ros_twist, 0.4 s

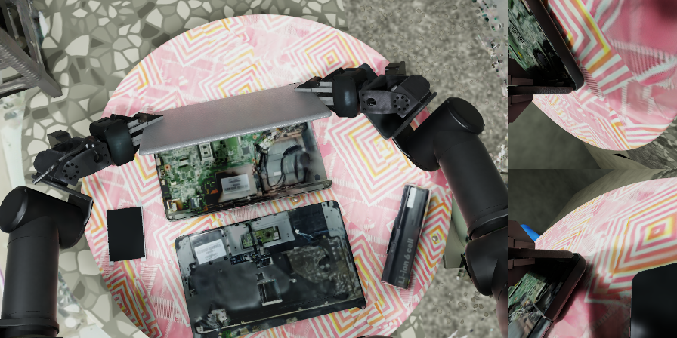R 515 -150 74, 37 76 -54, -81 -2 -58, 10. L 508 149 73, 39 -75 -54, 81 1 58, 10. Camera 182 17 1031, 20 -4 -98, -19 -98 0

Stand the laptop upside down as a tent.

right_twist: {linear: {x: -0.023, y: 0.001, z: 0.123}, angular: {x: 0.01, y: -0.46, z: 0.00}}
right_gripper: {position: 0.000}
left_twist: {linear: {x: -0.022, y: -0.001, z: 0.122}, angular: {x: 0.00, y: -0.46, z: -0.01}}
left_gripper: {position: 0.000}
